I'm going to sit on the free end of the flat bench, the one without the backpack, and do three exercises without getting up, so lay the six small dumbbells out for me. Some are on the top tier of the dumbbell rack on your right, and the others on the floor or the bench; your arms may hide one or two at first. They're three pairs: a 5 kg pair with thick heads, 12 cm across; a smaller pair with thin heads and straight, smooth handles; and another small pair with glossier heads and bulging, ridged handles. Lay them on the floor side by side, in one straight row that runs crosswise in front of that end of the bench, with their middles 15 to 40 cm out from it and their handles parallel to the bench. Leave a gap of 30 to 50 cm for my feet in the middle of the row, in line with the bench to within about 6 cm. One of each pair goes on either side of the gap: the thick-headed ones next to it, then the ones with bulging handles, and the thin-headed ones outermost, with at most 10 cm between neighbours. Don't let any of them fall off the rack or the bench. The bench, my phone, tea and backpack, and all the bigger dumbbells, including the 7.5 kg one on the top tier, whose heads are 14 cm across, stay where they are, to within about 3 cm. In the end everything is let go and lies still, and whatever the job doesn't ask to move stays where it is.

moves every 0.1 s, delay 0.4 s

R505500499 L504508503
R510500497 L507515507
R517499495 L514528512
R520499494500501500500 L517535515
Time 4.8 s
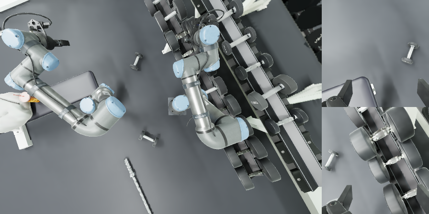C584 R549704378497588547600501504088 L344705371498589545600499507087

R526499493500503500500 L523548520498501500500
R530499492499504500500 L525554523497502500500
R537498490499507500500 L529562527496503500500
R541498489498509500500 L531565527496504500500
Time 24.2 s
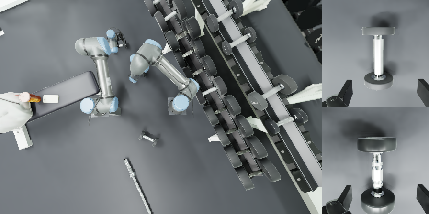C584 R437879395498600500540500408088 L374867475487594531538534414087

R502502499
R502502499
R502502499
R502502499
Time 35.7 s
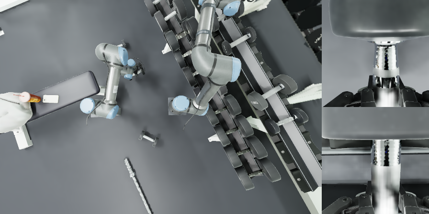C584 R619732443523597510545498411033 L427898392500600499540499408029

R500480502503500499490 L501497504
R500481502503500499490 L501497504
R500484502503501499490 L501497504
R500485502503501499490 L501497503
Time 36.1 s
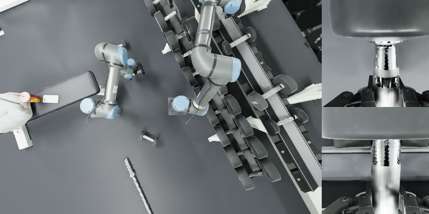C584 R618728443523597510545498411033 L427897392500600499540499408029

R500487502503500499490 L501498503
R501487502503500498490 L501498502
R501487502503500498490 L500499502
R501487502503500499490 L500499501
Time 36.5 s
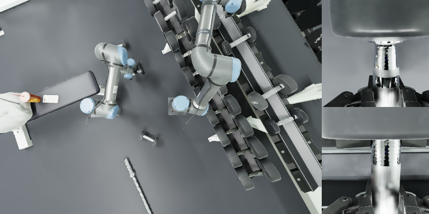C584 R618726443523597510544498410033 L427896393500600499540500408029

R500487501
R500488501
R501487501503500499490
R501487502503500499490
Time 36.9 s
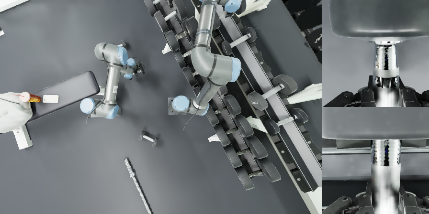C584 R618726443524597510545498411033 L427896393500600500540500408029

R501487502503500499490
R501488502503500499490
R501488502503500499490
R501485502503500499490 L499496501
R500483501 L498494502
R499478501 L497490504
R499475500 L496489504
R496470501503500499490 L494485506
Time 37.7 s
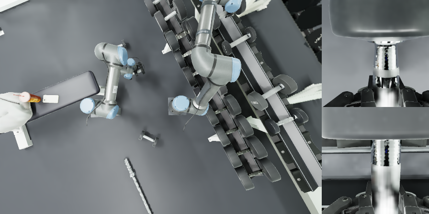C584 R618726443523597510545498411033 L427896393500600500540500408029

R494468499503500499490 L493483506
R488466499503500499490 L492479509
R484465497503500499490 L491478510
R478466497503500499490 L489476514501500501490
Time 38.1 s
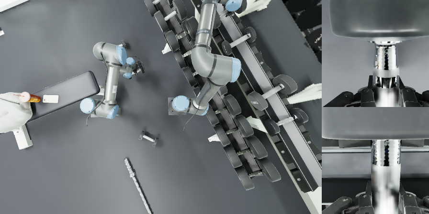C584 R617722443523597510545498411033 L426892395500600500540500408029

R474467496503500499490 L487475516
R469470495503500499490 L484474521
R465472494503500499490 L482475524501500500490
R460477493503500500490 L480478528502500501490
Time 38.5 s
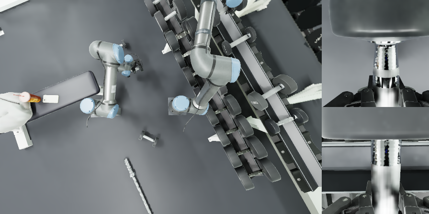C584 R612715441523597510545498411033 L423884398500600500540500408029

R456482492503500500490 L480479531
R451488491503500501490 L478483534503500501490
R448491491504500501490 L477485536
R447495491504500501490 L476490537503500501490
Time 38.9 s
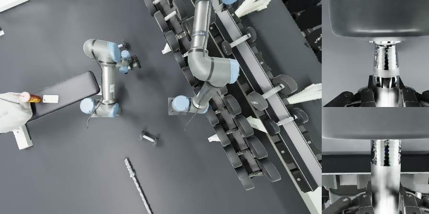C584 R601709439523597510545498411033 L417876405499600501540501408029

R446497492504500501490 L476491539502500502490
R445499492504500501490 L476495538503500502490
R446501492504500502490 L475499538
R446502492504500502490 L475503536502500501490
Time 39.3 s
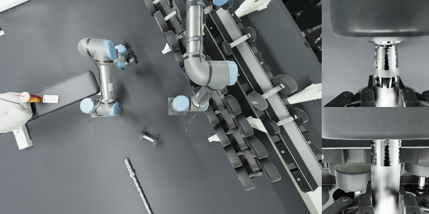C584 R583708436522597511545500411033 L409870417498600504540505409029

R447504493504500503490 L475503538503500501490
R446505493504500503490 L476506536503500501490
R447506493504500503490 L476508536502500501490
R446507493504500503490 L477512534502500502490
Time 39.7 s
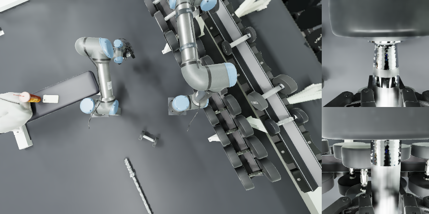C584 R563712432520597512545502411033 L400868431497600508540508409029

R447508494504500503490 L477514533
R447508494504500504490 L480517529502500501490
R447508494504500504490 L481518527
R447509494504500504490 L484521521502500501490
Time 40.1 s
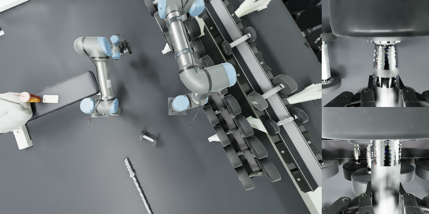C584 R543717428517598514545505411033 L391869445496599511540512409029

R446511495504500504490 L485522520
R447511495504500504490 L487526515
R447512494504500505490 L488528514
R448512495504500505490 L490533509501500500490
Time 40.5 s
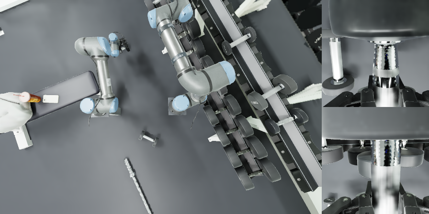C584 R521724425513598515545508411033 L383876456494599514540515410029

R447514495504500505490 L492535507
R449514497504500504490 L493538504
R451516496504500504490 L494539503
R455514498504500504490 L496538501
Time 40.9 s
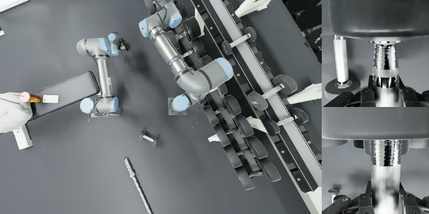C584 R505731422509598517545511411033 L379884461493599515540516410029

R458514498504500504490 L497536500
R462513499503500504490 L498532499
R466513499503500504490 L498530499
R470512501503501504490 L499527500
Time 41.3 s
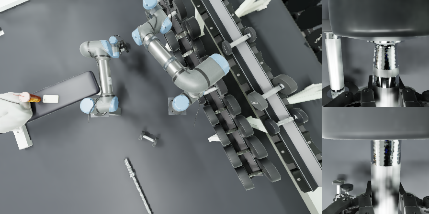C584 R485739419504598520544516412033 L376899462494599515540517410029

R473511501503501504490 L500525500
R477510502503500503490 L500521500
R480508502503500503490 L500519500
R484506503502500502490 L500516500
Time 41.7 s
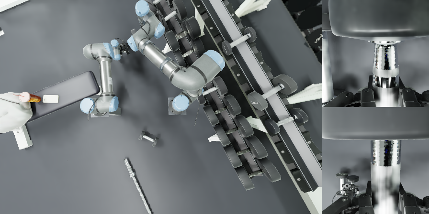C584 R473747417501598522544519412033 L376910462494599515540517410029

R486504503502500502490 L500514500
R489501503502500502490 L500511500
R490498504503500503490 L500509501
R494496504502500502490 L500505501
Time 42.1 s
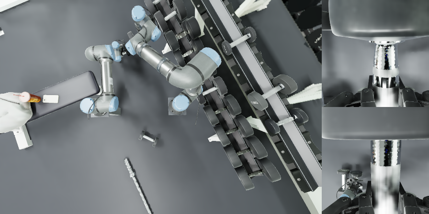C584 R466753417499597523543521412033 L376917462494599515540517410029

R495494503 L500503500
R496492503
R497491503
R497491503
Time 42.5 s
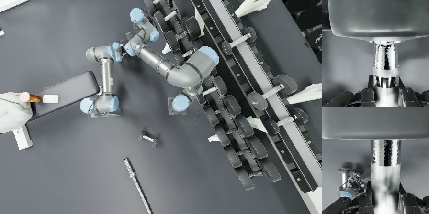C584 R464755417499597523543521412033 L376920462494599515540517410029

R497491503
R497491503
R497491503
R497491503
R497491503
R497491503
R497491503
R497491503
R495493503502500502490 L500500500500500501540
R494495503502500502490 L500499500500500501540
R490499504503500502490 L500499500500500500540
R489502503502501502490 L501500498500500500540
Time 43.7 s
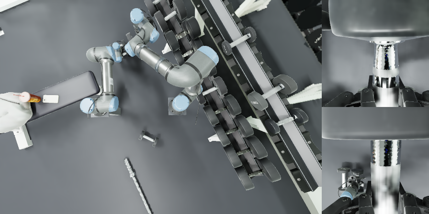C584 R464756417499597523543521412033 L376921462494599515540517410029

R486506504503501503490 L501502497500500500539
R485508504502500503490 L500502497499500500528
R482512504503500503490 L501497496499500499516
R481515504502500503490 L501493496
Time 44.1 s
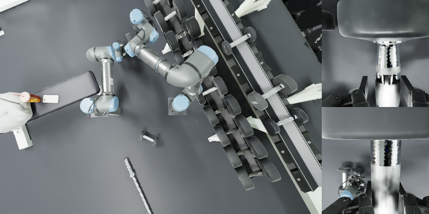C584 R462757417498597523543522412033 L376920463493598516540518410053

R480519505503500504490 L500484497
R479522506503500504490 L500481498
R477526506503500504490 L500473497
R475529506503501504490 L501470497
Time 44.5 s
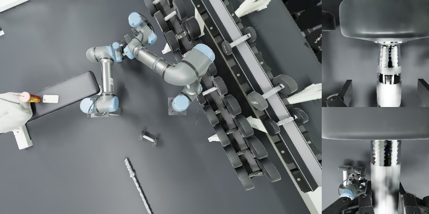C584 R458763417497597524542523412033 L376919463493598516540518410087

R474533507503501504490 L500463497
R473536507503501504490 L500459497
R472539508503500504490 L499456497
R472541508503500504490 L498455498
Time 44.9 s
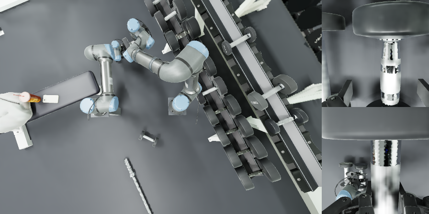C584 R450776418494596525541526413033 L376909463493598517540518410087

R471542508503500505490 L492456501
R471542508503500505490 L488458503
R471542508503500504490 L480462506
R470543508503501504490 L477464508
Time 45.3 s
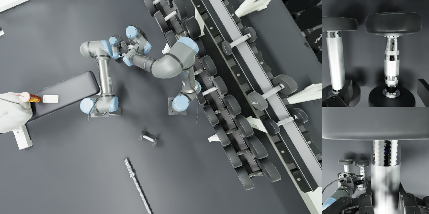C584 R441793420491596527540528413033 L375893463493598517540518410087

R470541510504501504490 L472469510
R470541510503501504490 L470472511
R470541510503500503490 L469477512
R470541509503500504490 L469479513
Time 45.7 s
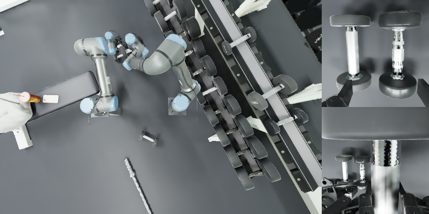C584 R432812421488595528539531413033 L369877466493598517540518410087

R470542509503500504490 L473483511
R470541510502500503490 L475484509
R469541510502500503490 L481487507
R470541509502500503490 L483489506
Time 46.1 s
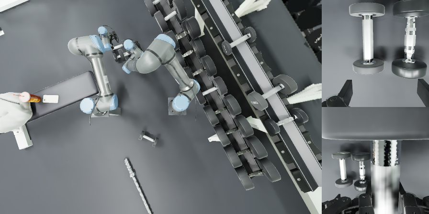C584 R425828422486594530538533413033 L359868470493598516540518410087

R471542509502501503490 L488492504
R470542510 L489494503
R470541510 L495497501
R470541510 L498500499
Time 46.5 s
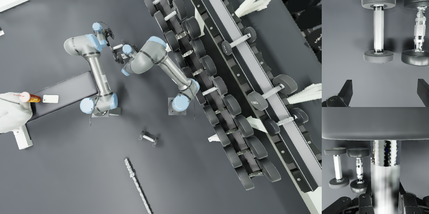C584 R415849424484594530537534414033 L349862474493598516540518410087

R470541509 L501501498
R470542509 L501502498
R471540509 L501502498
R473539509 L501502498
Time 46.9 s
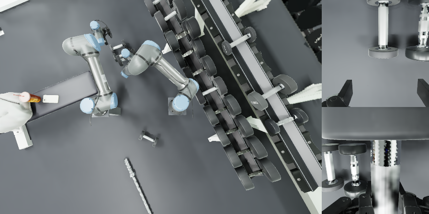C584 R407866426484594530537534413033 L346860476493598516540518410087

R475535509 L501502497
R475533508 L501502497
R478529508 L501502497
R480526507 L501501498
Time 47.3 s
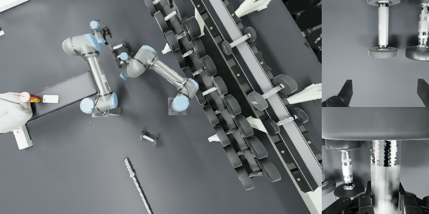C584 R399885427484594530537534413033 L346860476493598516540518410087

R483522506 L501501498
R485520506
R487516506
R489513506
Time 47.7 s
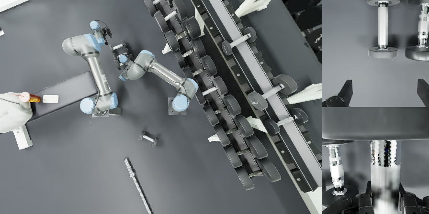C584 R392902428484594530537534413033 L347860475493598516540518410087

R491508505
R491505505
R492501505
R491498506
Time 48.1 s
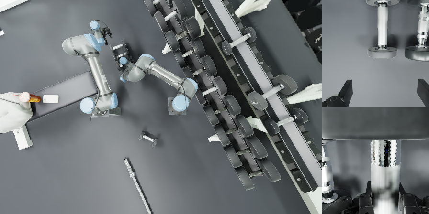C584 R390911429484594530537534413033 L347860475493598516540517410087

R492494506
R491491506
R492490505
R492490505
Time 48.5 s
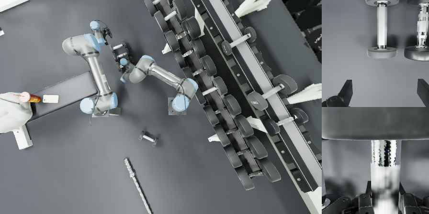C584 R390916429484594530537534413033 L347860475493599516540517410087

R492490505
R492490505
R492490505
R492490505
R492490505
R492490505
R492490505
R492490505
R492490505
R492490505502500502540
R492490505502500502540
R492488505502500502540
R496488503501500500540
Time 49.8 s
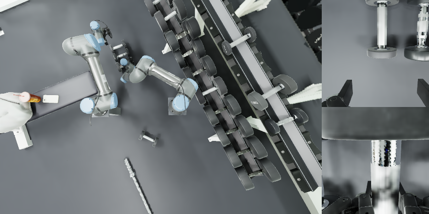C584 R390917429484594530537534413033 L347860475493599516540517410087

R498498501500500500534
R498499500500500500522
R499500499500500500509
hold
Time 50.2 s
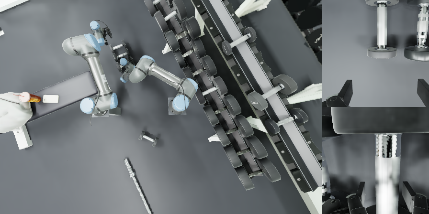C584 R389915430483593532536536414060 L347860475493599516540517410087

hold
hold
hold
hold
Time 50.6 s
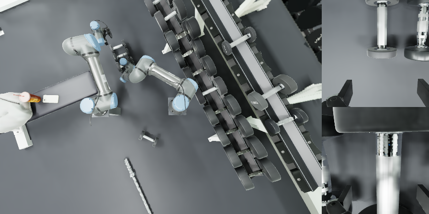C584 R388914430483593532536536414088 L347860475493599516540517410087

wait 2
R501491497
R503482494
R507466490
R509457488
R521448483
R530444480
R542440477
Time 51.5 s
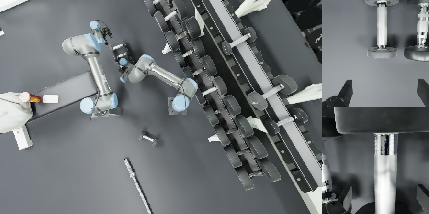C584 R389911428484593532536536414088 L347860475493599516540517410087

R546440478
R551441477
R552443478
R554443477500499499500
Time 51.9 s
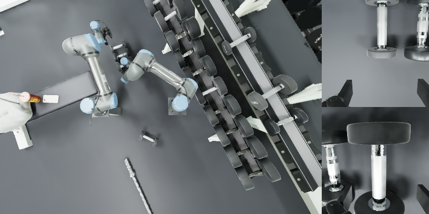C584 R400890420483593532536536414088 L347860475493599516540517410087

R554444478
R554444478499499499500
R555445478
R555446478499500499500
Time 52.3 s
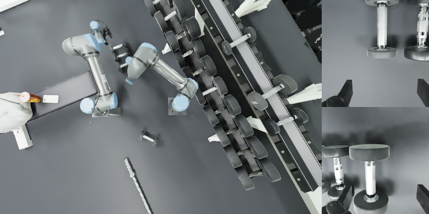C584 R417872413484593532536536414088 L347860475493599516540517410087

R556447477499500498500
R551451480
R548455481499500498500
R540463485
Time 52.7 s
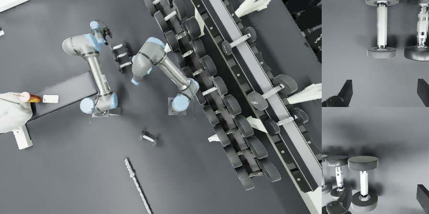C584 R441850404485594531538534414088 L347860475493599516540517410087

R535468486499499498500
R525477490
R520482492
R510491496
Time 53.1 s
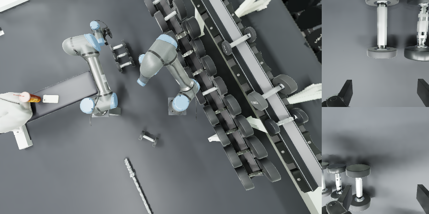C584 R459833397488595530538532413088 L347860475493599516540517410087

R505495498
hold
hold
hold
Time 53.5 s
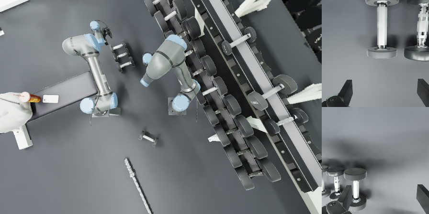C584 R466826394488595529539531414088 L347860475493599516540517410087

hold
R507494497 L504500492
R514488495 L508500484
R526478491499500499500 L515500470
R532472488 L519500463500501500500
R543463484499500498500 L526500451
R549458481499500497500 L530499444500502500500
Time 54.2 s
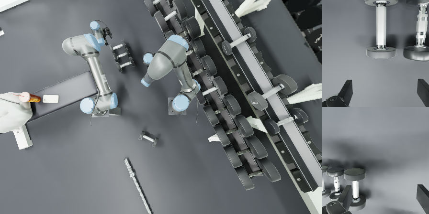C584 R468825393488595529540531414088 L347860473493599516540517410087

R556453479499500497500 L535499435499503500500
R558452478499500497500 L537500431499504500500
R561452478499500497500 L539500429499505500500
R561453478498499497500 L539500429500506500500
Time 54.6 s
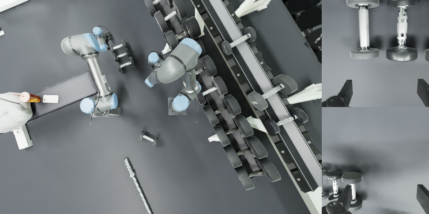C584 R483812387491596527540529413088 L357861456494599516539517409087

R562454478498499497500 L540500429499507500500
R562454478498499497500 L541501429499507500500
R563455478499500497500 L541501429498507500500
R564455479499500497500 L540501429499507500500
